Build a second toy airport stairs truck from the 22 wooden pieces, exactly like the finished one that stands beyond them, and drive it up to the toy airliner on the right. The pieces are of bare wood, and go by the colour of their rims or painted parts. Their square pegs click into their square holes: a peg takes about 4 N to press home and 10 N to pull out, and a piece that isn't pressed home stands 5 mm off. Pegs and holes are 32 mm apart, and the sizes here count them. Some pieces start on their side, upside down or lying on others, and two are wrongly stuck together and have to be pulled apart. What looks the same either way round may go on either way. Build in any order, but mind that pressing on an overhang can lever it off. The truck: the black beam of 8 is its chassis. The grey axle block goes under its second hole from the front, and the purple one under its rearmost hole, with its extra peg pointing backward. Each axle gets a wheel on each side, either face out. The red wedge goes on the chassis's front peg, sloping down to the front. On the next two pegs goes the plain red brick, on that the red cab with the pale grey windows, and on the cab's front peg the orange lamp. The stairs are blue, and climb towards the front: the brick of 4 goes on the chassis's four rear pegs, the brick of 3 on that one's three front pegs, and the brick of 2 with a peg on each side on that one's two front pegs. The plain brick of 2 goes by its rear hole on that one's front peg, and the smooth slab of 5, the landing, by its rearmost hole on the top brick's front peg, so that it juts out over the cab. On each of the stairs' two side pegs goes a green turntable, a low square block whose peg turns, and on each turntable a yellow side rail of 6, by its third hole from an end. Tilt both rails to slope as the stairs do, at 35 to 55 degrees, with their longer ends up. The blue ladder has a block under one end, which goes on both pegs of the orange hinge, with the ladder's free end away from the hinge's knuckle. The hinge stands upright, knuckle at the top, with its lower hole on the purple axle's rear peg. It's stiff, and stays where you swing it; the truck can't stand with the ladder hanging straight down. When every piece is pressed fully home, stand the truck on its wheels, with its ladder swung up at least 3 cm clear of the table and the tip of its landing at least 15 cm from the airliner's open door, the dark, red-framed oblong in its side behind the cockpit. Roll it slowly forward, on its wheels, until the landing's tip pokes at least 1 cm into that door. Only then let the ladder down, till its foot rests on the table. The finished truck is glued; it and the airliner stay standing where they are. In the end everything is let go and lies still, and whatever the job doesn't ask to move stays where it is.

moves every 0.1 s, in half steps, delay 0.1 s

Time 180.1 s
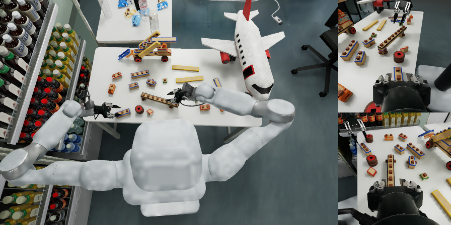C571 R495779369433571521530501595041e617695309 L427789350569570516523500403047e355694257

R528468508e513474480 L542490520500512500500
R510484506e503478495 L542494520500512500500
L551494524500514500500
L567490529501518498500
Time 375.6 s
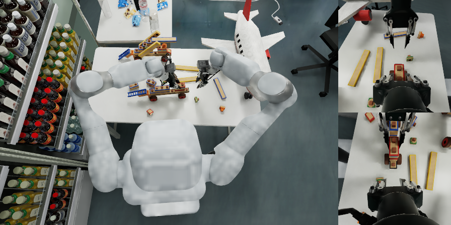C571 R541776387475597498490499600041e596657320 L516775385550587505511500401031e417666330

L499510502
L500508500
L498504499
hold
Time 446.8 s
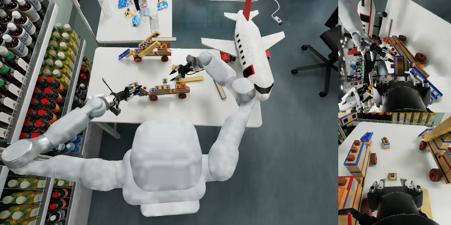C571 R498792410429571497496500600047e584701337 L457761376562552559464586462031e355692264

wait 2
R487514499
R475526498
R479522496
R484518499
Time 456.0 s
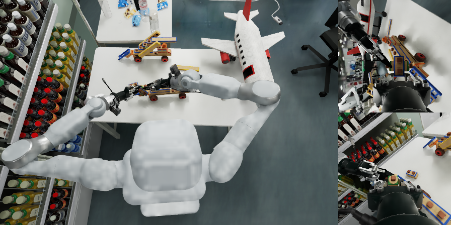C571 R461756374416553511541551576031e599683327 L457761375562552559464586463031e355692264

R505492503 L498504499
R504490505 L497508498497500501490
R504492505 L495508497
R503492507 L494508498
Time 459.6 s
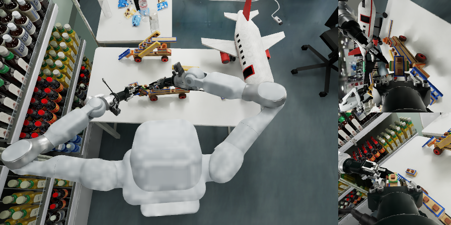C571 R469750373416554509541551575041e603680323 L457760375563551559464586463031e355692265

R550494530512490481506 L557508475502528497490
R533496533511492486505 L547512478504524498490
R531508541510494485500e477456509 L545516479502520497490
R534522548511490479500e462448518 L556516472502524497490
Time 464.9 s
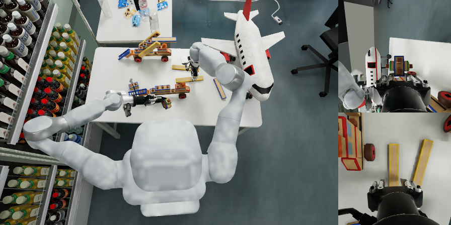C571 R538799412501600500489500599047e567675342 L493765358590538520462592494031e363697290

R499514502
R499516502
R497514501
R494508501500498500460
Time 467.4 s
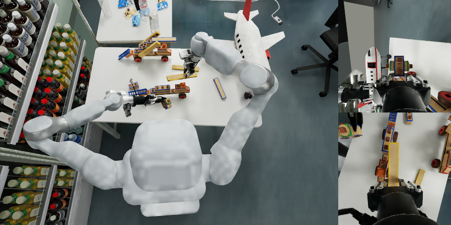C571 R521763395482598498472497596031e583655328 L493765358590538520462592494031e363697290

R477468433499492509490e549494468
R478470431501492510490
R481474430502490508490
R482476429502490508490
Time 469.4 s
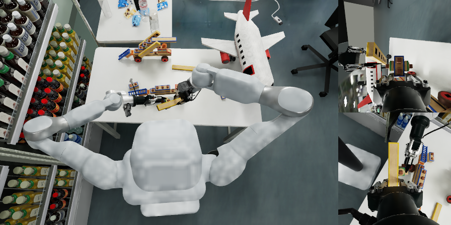C571 R506755349463593495457487589031e607656309 L493765358590538520462592494031e363697290

R497504493
R498502496
hold
hold
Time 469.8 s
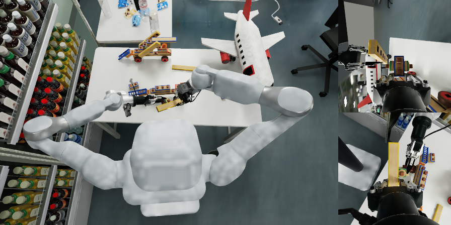C571 R505755348463593495457487589031e607656309 L493765358590538520462592494031e363697290

R486494510
R477490521499498502490
R477490525
R486494517
R487496513
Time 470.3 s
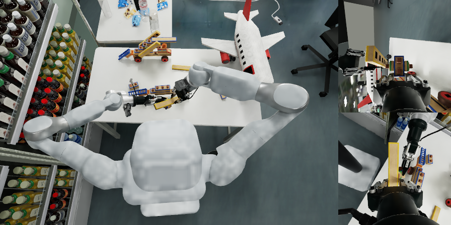C571 R502754352462592494456488589031e604655312 L493765358590538520462592494031e363697290

R487496513
R488496511
R494498506
R497500501
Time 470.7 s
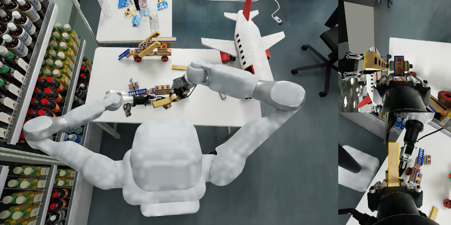C571 R500754353462592494456488589031e602655314 L493765358590538520462592494031e363697290

R497504501
R496504500
R496506500
R496508500
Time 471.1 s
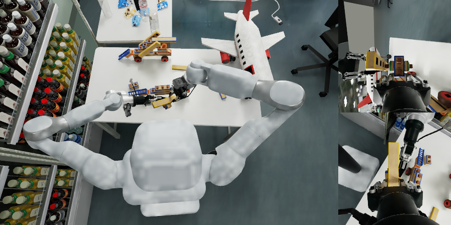C571 R499754353462592494456487589031e602655314 L493765358590538520462592494031e363697290

R496508500
R496510500
R497508498
R498504499 L503494499
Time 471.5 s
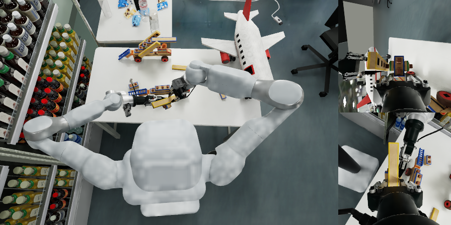C571 R499756354462592495457487589031e601655315 L493766358590539520462592494031e363697290

L501496498
hold
hold
R499504497 L500498500
R499508497503500502490 L502496501501500498490
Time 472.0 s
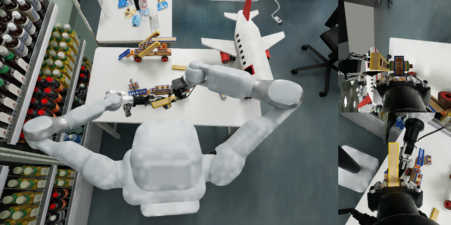C571 R498756354462592495456487589031e601655315 L493765358590538520462592494031e363697290

R498510496510504499490 L502494501
R497512493515506495490 L504492500
R500508493501498491490 L506492499
R502504494485492490490 L506490499
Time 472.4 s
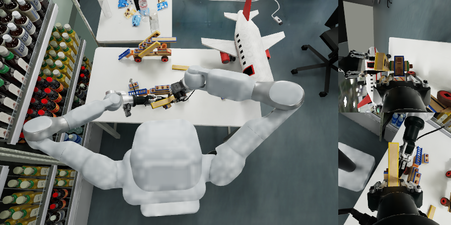C571 R498757353464593500458483589031e601656315 L493766358590539520462592494031e363697290

R501504498482494503490 L503488502
R500504500486496517490 L503488502
R501504498501502517490 L505488503
R502504497513508513490 L506490502
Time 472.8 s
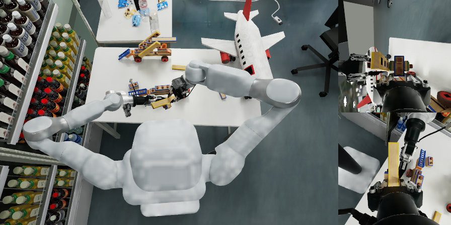C571 R498757354459591492455488589031e600657317 L493765358590539520462592494031e363697290

R503504492508504498490 L506490499
R503504492499498487490 L507492497
R502500497498498489490 L500498500
R503494499 L497504501
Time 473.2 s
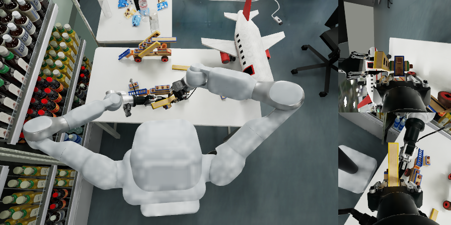C571 R498757353460592497457485589031e602657315 L493765358590538520462592494031e363697290

R504490500 L496510500
R504492500 L493516500
R503496502 L492518502
R503498502 L490520501498498506490
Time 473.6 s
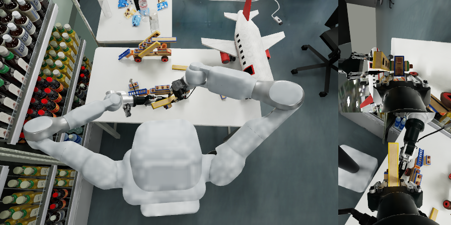C571 R498756353461592496457485589031e602656315 L494764358591536520465593495031e363697290

L490520501498498506490
L490520501
L490520501
L490520501
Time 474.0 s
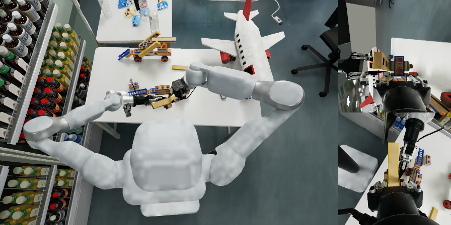C571 R499756353461592496457486589031e602656315 L494764358591536520464593495031e363697290

L490520501
L490518501
L490518501
L491516499
L491516499
L491516499
L491516499
L491516499
L490516501
L490516501
L491516499
L491516499
L494510501
L497506501499500502490
R500500500 L500500500
R501502498
R501502498503494499490
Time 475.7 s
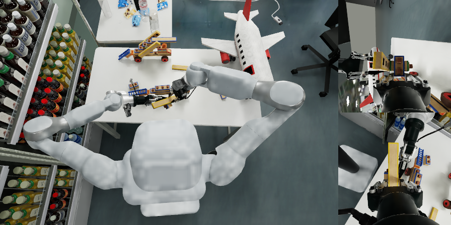C571 R499755353461592496457485589031e602656314 L494764358591536520464593495031e363697290

R499502497504486500490 L498504499
R499502497509476501490 L498504499
R500502500511470502490 L498504499
R500502500513470501490
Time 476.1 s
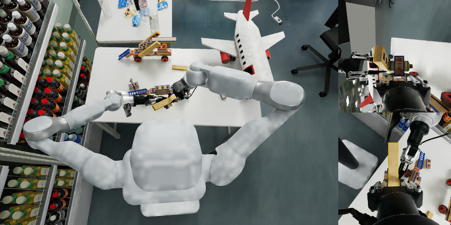C571 R499755353461592496444479580031e602655314 L494764358591537520464593495031e363697290

R500502500513470501490
R498502499513470501490
R498502499512470500490
R499502497512468500490
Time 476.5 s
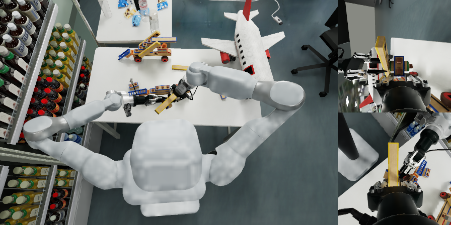C571 R499756354461592497428472563031e602656314 L494764358591537520464593494031e363697290

R498502499512468503490e507516504
R500502500512468503490e509518504
R500500500511470502490
R498500499509476501490
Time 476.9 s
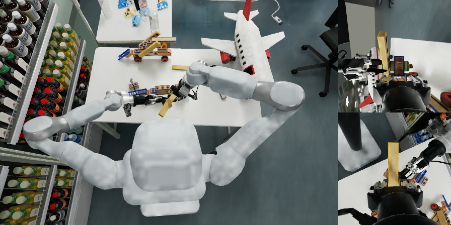C571 R499756354460592496416466542031e603657315 L494764358591537520463593494031e363697290

R498502499507482500490
R498502499504490500490
hold
hold
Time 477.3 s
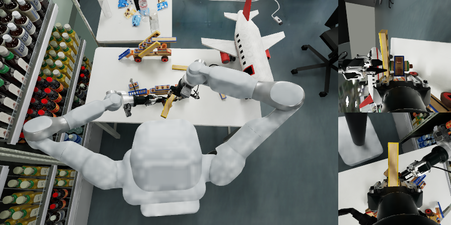C571 R499756354461592496413464534031e603658315 L494764358591537520464593494031e363697290

hold
R499502497500500500514
R501502498500500500511
R501500498499500502510
R498502496 L507486500
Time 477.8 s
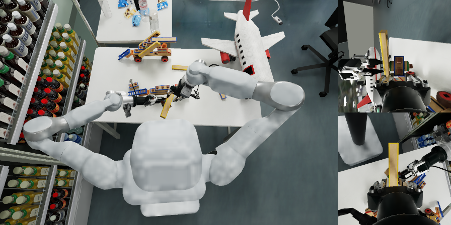C571 R499755354460592497413464534041e603658315 L493766358590539520462592494031e363697290

L507486500
L507490500
L504494500
R506488499 L503496499
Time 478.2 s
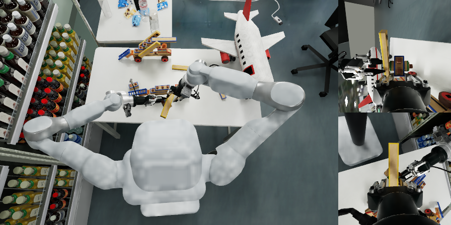C571 R499756354460592496413463534041e604658314 L494765358591537520463593494031e363697290

R510476499
R518454505
R525438506
R516452539500514496508
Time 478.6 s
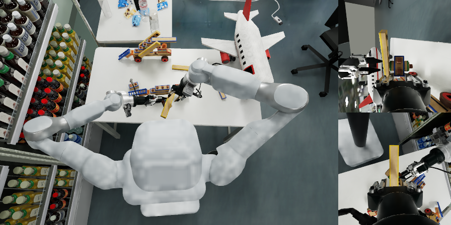C571 R501750353460592495413464534041e605657312 L494764358591537520463593494031e363697290

R504476567499528494508
R494500577500530493506e471502534 L498496506491494496490
R492514576497528493500e467512541 L496494509482490495490
R487518565496524495500 L496498509481490497490
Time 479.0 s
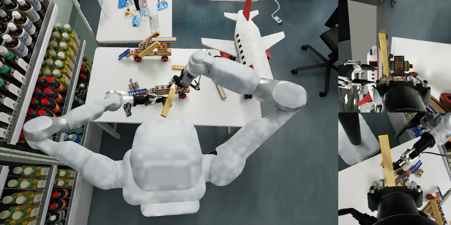C571 R502747367465593501420469551049e601655315 L494763359591537521466593487031e363697290

R492518568499526494500 L496496509479488496490
R493520569499526494500 L496496509476488497490
R497522564497524493500 L496496509479490496490
R504524567497526493500 L497498512479490496490
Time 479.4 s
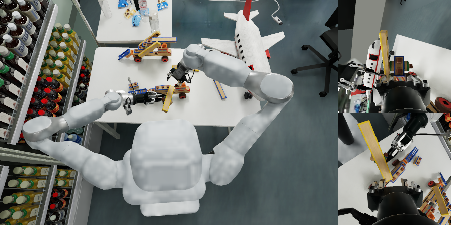C571 R500750378468595505428472564049e594656322 L493762361590537523470591471031e363696290

R511528569497528493500e473524530 L495502516478488498490
R516528565497526493500e479528529 L495500516481488497490
R518528561499524494500 L495500516479488496490
R521528563499526494500 L494504517476488497490
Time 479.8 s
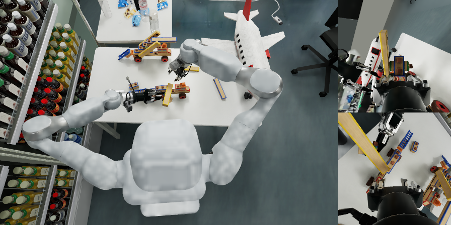C571 R502756392475596509442477578049e587660328 L492761365589537525478585453031e364695291

R524528558499526494500 L495504518479490496490
R530530557499526494500 L494502520479488496490
R534532558497526493500 L494502520479488496490e500508500
R536532554497526493500 L494502517481490497490e500510500
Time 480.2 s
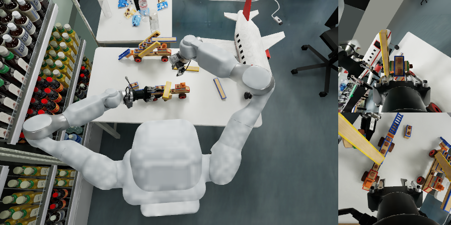C571 R507762402480597512454480587049e583663332 L492761368589538526484578440031e364695291

R538532553499526494500e485530519 L494502517479488496490
R542532553499526494500e486532517 L494502520477486495490
R538532548496526495500 L495502518480488494490
R538530548499526494500 L495502518480490494490
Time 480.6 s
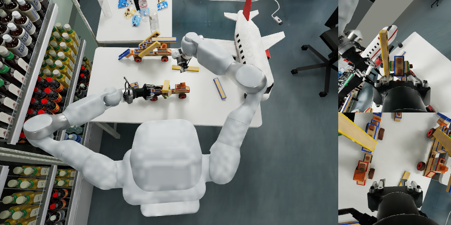C571 R515769414487598513472484595049e579668336 L491761372588539529494567426031e364696292

R543534551499526494500 L494504520477488495490
R541534548497526493500 L494502520480488494490
R541536548497526493500 L495500518482488495490
R540538549499526494500 L495502518480488494490
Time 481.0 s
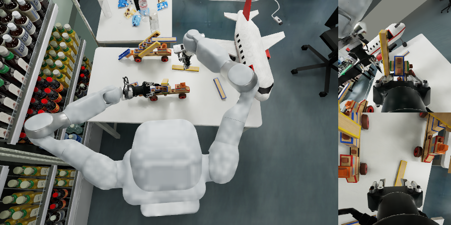C571 R522775422493599513487486598049e574673339 L490761376587540530503556417031e365696293

R542538549499526494500 L496502517480490494490
R532548539499524494500 L494502520478488493490
R524558532499522494500 L494502520478486493490
R520558525498518496500 L495504518480488494490
